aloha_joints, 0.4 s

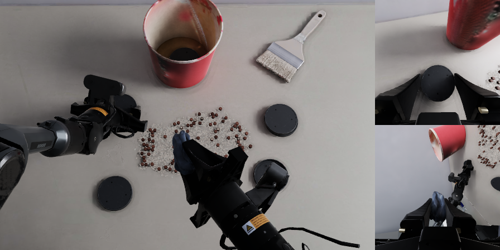R joints 83 73 -30 67 -52 71, 199 -6 274, 81 57 -14, -37 31 -87, 27. L joints -23 116 -46 -14 -21 8, 401 149 23, 68 -19 -71, -27 -96 0, 73. Camera -2 -8 850, 40 1 -92, 0 -100 -1
[-0.399, 2.023, -0.800, -0.251, -0.358, 0.134, 0.73, 1.443, 1.277, -0.528, 1.173, -0.914, 1.240, 0.27]

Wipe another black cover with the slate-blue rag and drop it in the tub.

[-0.404, 1.818, -0.774, -0.344, -0.225, 0.172, 0.32, 1.440, 1.296, -0.558, 1.158, -0.917, 1.261, 0.00]
